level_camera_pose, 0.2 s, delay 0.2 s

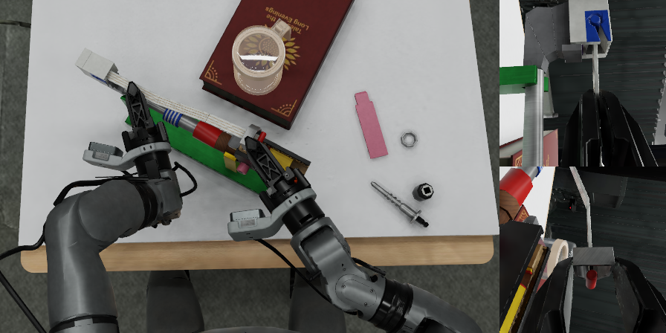R 4 738 162, -55 19 82, -17 -98 11, 28. L -172 797 263, -28 -2 96, 4 -100 -1, 2. Camera 952, 0 98 18, 100 0 0
R501685291445519582483402511028 L457699316472498596504400499002

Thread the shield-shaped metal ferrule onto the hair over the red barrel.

R499685292447532579495406534000 L457699316472498596504400499000
